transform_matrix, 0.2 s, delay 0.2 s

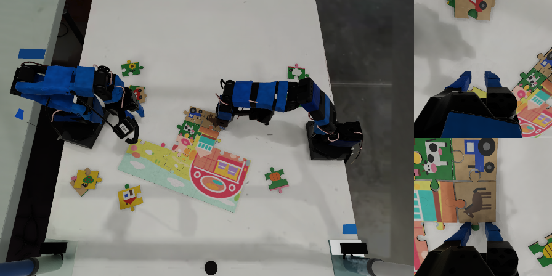R 41 -52 14, 0 -1 -100, 97 -26 0, 18. L 18 174 57, 2 -20 -98, 36 -91 20, 17. Camera -262 -18 636, 37 2 -93, 8 -100 1
right matrix: 0.261 0.965 0.002 0.041 0.965 -0.261 -0.010 -0.052 -0.009 0.004 -1.000 0.014; gripper: 0.018
left matrix: 0.932 0.363 0.024 0.018 0.360 -0.911 -0.200 0.174 -0.051 0.195 -0.979 0.057; gripper: 0.017

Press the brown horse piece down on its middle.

right matrix: 0.232 0.973 0.004 0.039 0.973 -0.232 0.007 -0.050 0.007 0.002 -1.000 0.023; gripper: 0.017
left matrix: 0.932 0.363 0.024 0.018 0.360 -0.911 -0.200 0.174 -0.051 0.195 -0.980 0.057
